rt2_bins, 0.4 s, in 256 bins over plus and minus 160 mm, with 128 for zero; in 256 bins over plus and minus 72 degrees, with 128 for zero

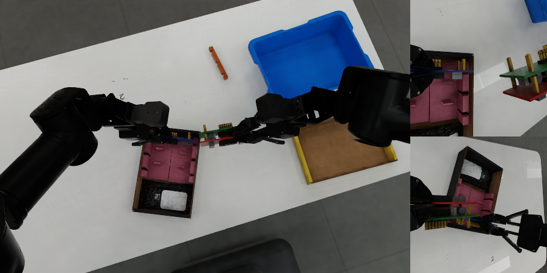R 382 -102 197, 8 66 -74, 99 -12 0, 3. L 457 73 99, -20 -46 -86, -92 40 0, 3. Camera 209 37 1024, 23 -7 -97, -29 -96 0

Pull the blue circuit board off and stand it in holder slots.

0 128 128 128 128 128 128 255 128 128 120 128 128 128 255
